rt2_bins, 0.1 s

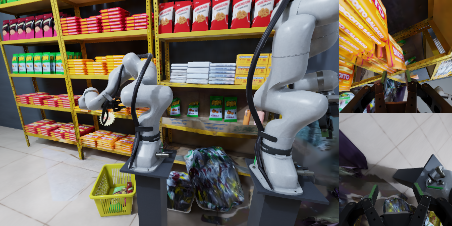R 131 -578 682, -50 -1 -87, -64 68 36, 82. L 442 679 711, 73 -67 -16, -12 -36 92, 46. Camera -731 19 1032, 93 22 -29, 23 -97 -1

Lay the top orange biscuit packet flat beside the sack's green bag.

0 128 128 128 128 128 128 24 130 127 126 115 132 127 126
